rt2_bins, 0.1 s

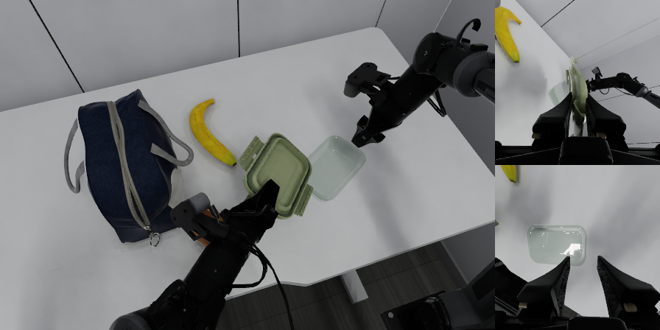R 357 -354 96, 14 22 -97, 51 -85 -12, 45. L 257 -105 174, 68 -71 -16, -24 -43 87, 20. Camera 30 -6 671, 49 -15 -86, -29 -96 0

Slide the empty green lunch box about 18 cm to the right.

0 128 128 128 128 128 128 141 128 128 128 128 128 128 255
